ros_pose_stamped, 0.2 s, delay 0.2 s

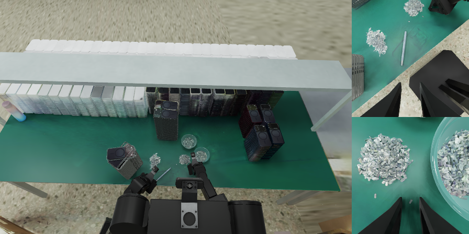R 407 -75 13, 48 13 -86, 27 -96 0, 25. L 246 173 193, 40 -31 -86, -63 -78 -1, 27. Camera -108 48 1356, 57 0 -82, 2 -100 1
right_pose: {position: {x: 0.4074, y: -0.0749, z: 0.0135}, orientation: {x: -0.957, y: -0.132, z: -0.258, w: 0.033}}
right_gripper: {position: 0.0248}
left_pose: {position: {x: 0.2461, y: 0.1731, z: 0.1926}, orientation: {x: 0.910, y: -0.322, z: 0.248, w: 0.084}}
left_gripper: {position: 0.0271}

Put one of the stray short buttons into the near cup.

right_pose: {position: {x: 0.4063, y: -0.0754, z: 0.0111}, orientation: {x: -0.958, y: -0.132, z: -0.253, w: 0.031}}
right_gripper: {position: 0.0000}
left_pose: {position: {x: 0.2457, y: 0.1731, z: 0.1925}, orientation: {x: 0.910, y: -0.322, z: 0.247, w: 0.083}}
left_gripper: {position: 0.0283}
